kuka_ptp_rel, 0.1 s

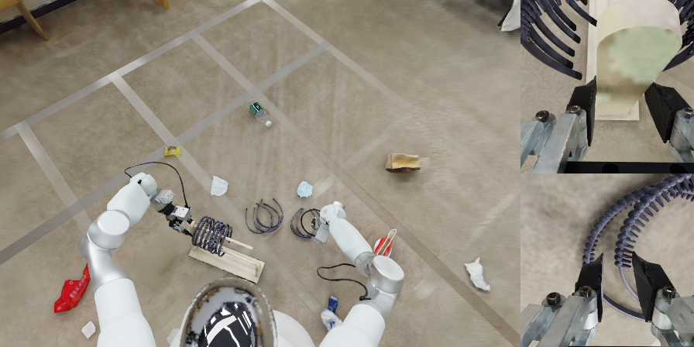R joints -11 57 -50 47 -57 32 -34, 532 -310 21, 14 3 -99, 42 90 9, 23. L joints -14 -60 101 -35 -62 -34 74, 456 232 164, -33 -56 -76, -93 34 16, 38. Camera 57 -30 1510, 45 0 -89, 3 -100 2

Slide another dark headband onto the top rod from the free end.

R: PTP_REL {A1 0.01, A2 -0.03, A3 -0.02, A4 0.10, A5 0.06, A6 -0.08, A7 -0.08}
R: GRIP(0.0)
L: GRIP(0.0)
